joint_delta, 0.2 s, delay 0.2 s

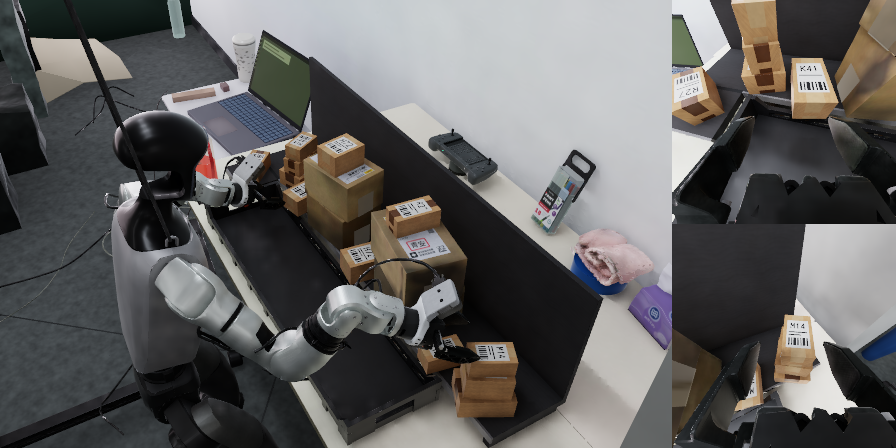R joints -47 -42 -31 -3 26 80 -8, 378 -370 195, 84 -36 -41, -40 -92 0, 69. L joints 0 46 14 -34 -69 46 41, 297 269 92, 86 20 -47, 23 -97 0, 81. Camera -117 -874 994, 35 69 -64, 89 -46 -1

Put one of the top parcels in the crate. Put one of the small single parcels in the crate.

R468465538591538457455499 L452469453503508525544501
